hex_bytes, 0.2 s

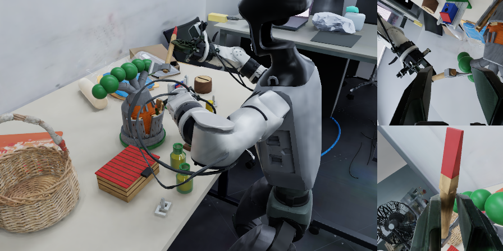R -45 319 932, -89 -33 -30, -45 67 59, 14. L -16 394 736, -2 34 94, -88 43 -17, 38. Camera 609, 0 55 84, 100 -1 0

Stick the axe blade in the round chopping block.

9AE91E76E6AFADE8A2FFF80B7F880280D80D804837
